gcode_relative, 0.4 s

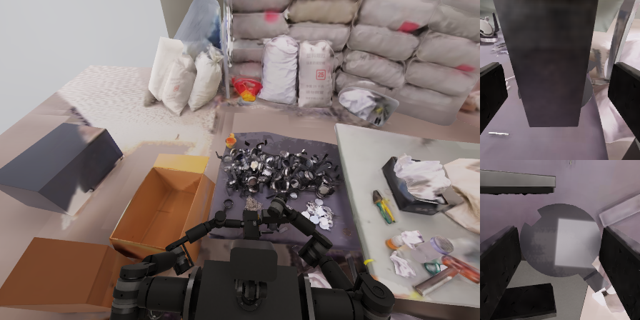R 404 -145 93, 0 0 -100, 8 -100 0, 52. L 401 -129 92, 8 -98 -18, -100 -8 0, 68. Camera -85 26 1214, 66 4 -75, 6 -100 1

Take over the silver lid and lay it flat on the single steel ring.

T1 G91 G1 X0.0 Y0.0 Z0.0 A0.0 B0.0 C0.0 S48.7
T2 G91 G1 X-0.3 Y-4.7 Z0.0 A0.0 B0.0 C0.0 S67.8
